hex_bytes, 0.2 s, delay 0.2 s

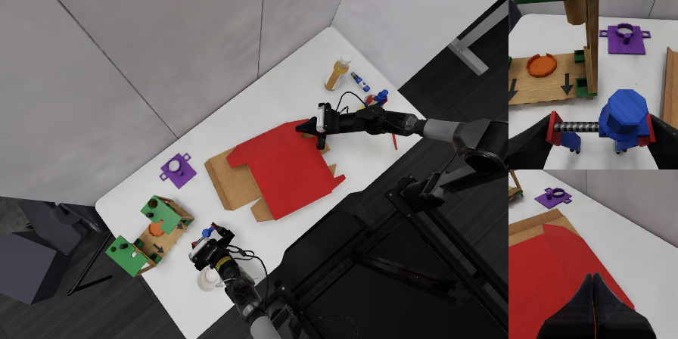R 152 777 289, -85 53 8, 9 0 100, 0. L -152 839 -50, -55 64 54, 70 0 71, 82. Camera 948, 1 98 20, 100 -1 0

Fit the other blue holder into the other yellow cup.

800800800800800800FFF80F8038017FD80E806EC7
